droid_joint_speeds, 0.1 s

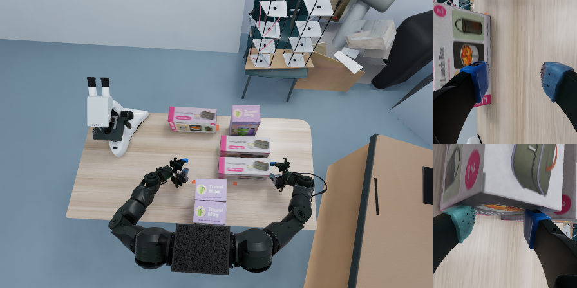R joints 37 44 -56 23 -29 6 71, 327 -290 97, 53 61 -59, 75 -1 66, 50. L joints -23 -45 45 73 28 -12 -19, 337 112 99, 66 -53 -53, -61 2 -79, 51. Camera 53 -35 1230, 33 0 -94, 2 -100 0

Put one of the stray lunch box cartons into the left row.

[-0.21, 0.05, 0.06, 0.69, 0.12, 0.15, -0.38, 0.46, 0.00, 0.00, 0.00, 0.00, 0.00, 0.00, 0.00, 0.45]
